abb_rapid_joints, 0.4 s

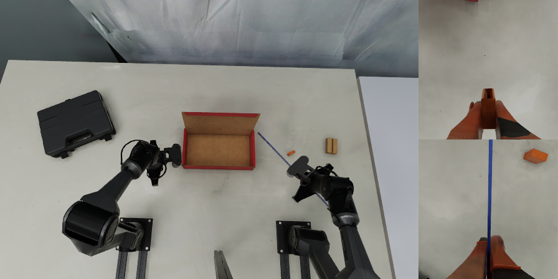R joints -7 63 -32 1 52 -50, 186 -311 121, 19 -1 -98, 67 -73 14, 2. L joints -16 92 -45 1 52 63, 228 220 79, -12 7 -99, -98 -15 11, 10. Camera 60 22 971, 31 0 -95, 2 -100 0
T_ROB_R: MoveAbsJ [-7.4,62.9,-32.2,1.1,52.2,-49.8], vmax, fine, tool0;
T_ROB_R: g_MoveTo 1.9;
T_ROB_L: MoveAbsJ [-16.2,91.5,-45.1,0.8,51.7,63.0], vmax, fine, tool0;
T_ROB_L: g_MoveTo 10.2;

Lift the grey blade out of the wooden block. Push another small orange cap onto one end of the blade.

T_ROB_R: MoveAbsJ [5.4,63.9,-34.1,2.5,49.2,-57.1], vmax, fine, tool0;
T_ROB_R: g_MoveTo 0.0;
T_ROB_L: MoveAbsJ [-31.7,89.0,-47.9,8.2,56.1,47.1], vmax, fine, tool0;
T_ROB_L: g_MoveTo 0.0;
